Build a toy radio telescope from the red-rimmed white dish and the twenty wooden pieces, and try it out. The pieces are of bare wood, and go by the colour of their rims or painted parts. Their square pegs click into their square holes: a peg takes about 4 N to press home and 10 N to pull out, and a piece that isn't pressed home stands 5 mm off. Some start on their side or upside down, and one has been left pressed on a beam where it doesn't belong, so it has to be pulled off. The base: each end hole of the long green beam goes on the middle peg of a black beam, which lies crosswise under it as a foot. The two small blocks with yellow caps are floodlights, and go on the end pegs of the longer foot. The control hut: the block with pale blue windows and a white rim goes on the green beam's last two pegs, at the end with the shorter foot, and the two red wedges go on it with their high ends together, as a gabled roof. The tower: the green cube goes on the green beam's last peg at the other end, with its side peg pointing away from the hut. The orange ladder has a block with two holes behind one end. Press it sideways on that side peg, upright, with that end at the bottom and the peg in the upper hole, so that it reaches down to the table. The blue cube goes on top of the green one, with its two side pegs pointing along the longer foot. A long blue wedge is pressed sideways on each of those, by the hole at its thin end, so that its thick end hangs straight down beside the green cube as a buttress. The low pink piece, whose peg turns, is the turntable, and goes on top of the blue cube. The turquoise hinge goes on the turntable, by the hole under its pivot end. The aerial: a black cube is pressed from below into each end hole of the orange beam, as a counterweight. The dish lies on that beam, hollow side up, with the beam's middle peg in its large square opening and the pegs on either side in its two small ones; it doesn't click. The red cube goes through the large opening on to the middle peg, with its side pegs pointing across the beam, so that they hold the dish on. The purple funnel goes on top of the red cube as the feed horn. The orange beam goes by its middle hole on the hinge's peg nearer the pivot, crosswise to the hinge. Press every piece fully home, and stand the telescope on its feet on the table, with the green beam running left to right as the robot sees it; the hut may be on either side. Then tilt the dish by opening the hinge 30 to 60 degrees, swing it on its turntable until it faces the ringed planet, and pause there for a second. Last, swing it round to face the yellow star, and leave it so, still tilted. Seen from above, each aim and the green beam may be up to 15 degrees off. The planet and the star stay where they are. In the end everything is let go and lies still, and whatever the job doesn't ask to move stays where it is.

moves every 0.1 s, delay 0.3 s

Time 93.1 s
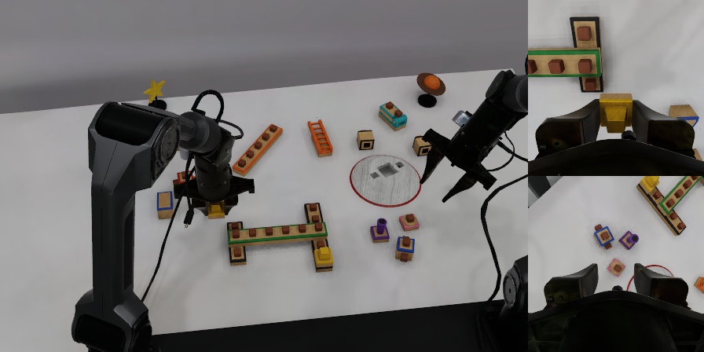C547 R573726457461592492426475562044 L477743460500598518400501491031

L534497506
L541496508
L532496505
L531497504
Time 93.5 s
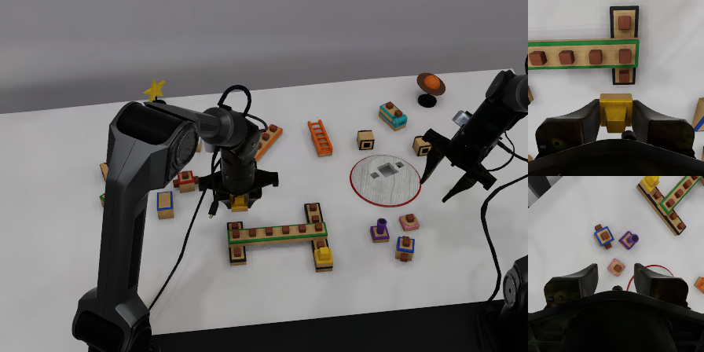C547 R573726457461592492426475562044 L488743463499598519400501492031

L534499506
L541499508
L531499504499499499490
L531501503
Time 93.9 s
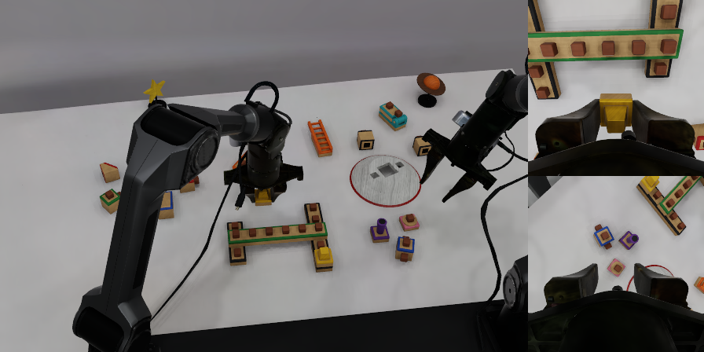C547 R573726457461592492426475562044 L499743467499598519400501492031

L530503504
L532503505
L529503503
L521501501
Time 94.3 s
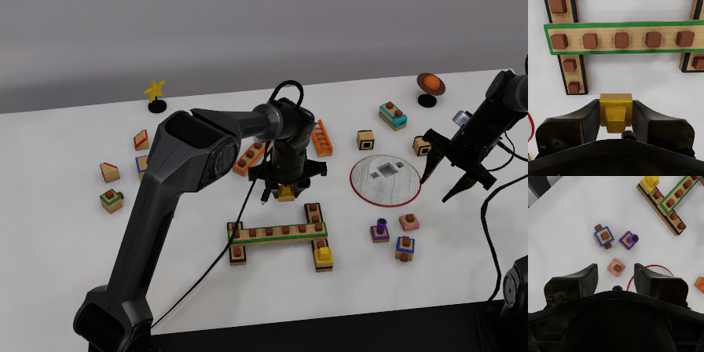C547 R573726457461592492426475562044 L510744470500598519400502492031

L514504499
L510506498
L509507498
L508506498
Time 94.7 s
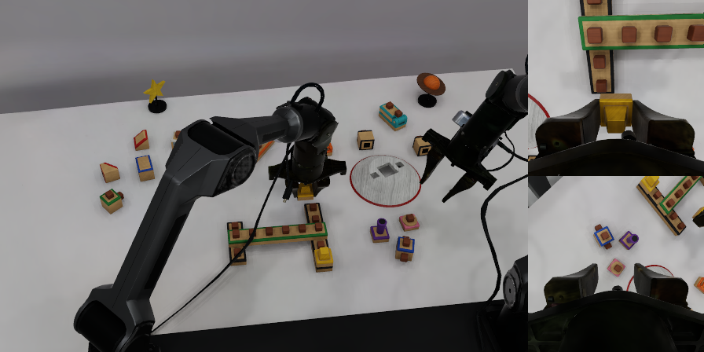C547 R573726457461592492426475562044 L518746472500598519400502492031

L507504498
L507504498
L507504499
L507503499
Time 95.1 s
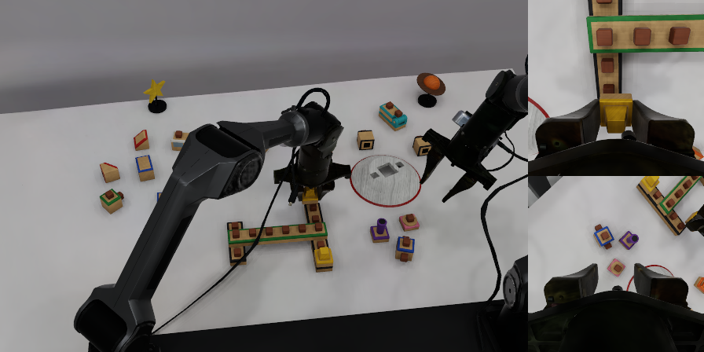C547 R573726457461592492426475562044 L520749472500598518400502491031

L505501498
L504498497
L503497497
L503496498
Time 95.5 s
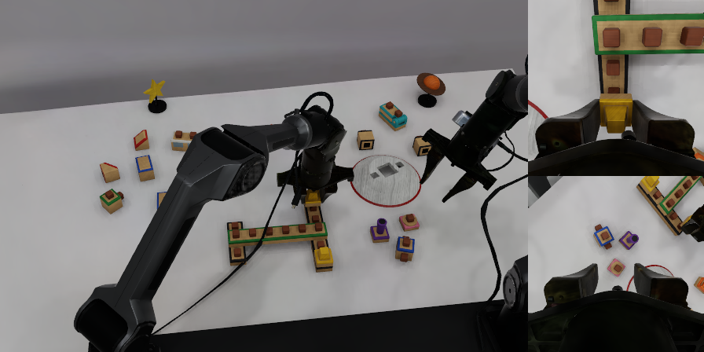C547 R573726457461592492426475562044 L521751473500598518400502491031

L502496497
L502496497
L502497497
L501497499
L501497500
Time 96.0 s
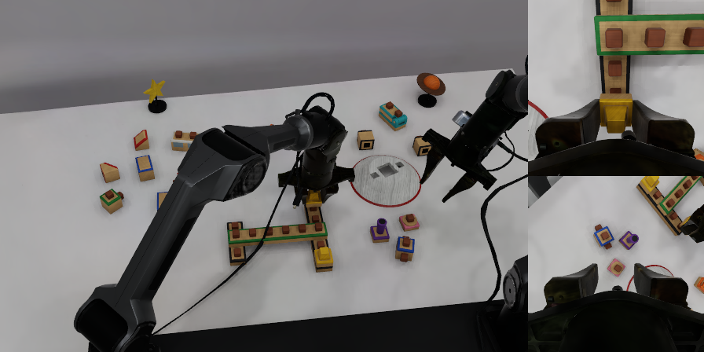C547 R573726457461592492426475562044 L521751472500598518400501491031

L500498500
L500498501
hold
hold
